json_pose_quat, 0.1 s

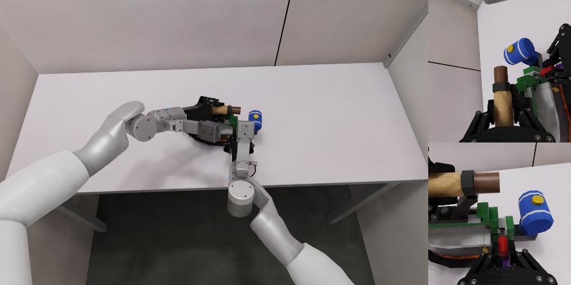R 587 -74 81, 91 -5 -40, -6 -100 0, 13. L 630 -16 161, 48 -75 -45, -64 5 -76, 25. Camera 147 -7 867, 47 1 -88, 0 -100 -1
{"right": {"position": [0.587, -0.074, 0.081], "rotation": [0.015, 0.838, -0.024, 0.545], "gripper": 0.013}, "left": {"position": [0.630, -0.016, 0.161], "rotation": [0.006, -0.447, 0.726, -0.523], "gripper": 0.025}}

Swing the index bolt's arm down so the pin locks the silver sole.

{"right": {"position": [0.587, -0.075, 0.077], "rotation": [0.020, 0.823, -0.026, 0.568], "gripper": 0.000}, "left": {"rotation": [0.007, -0.448, 0.725, -0.523], "gripper": 0.000}}
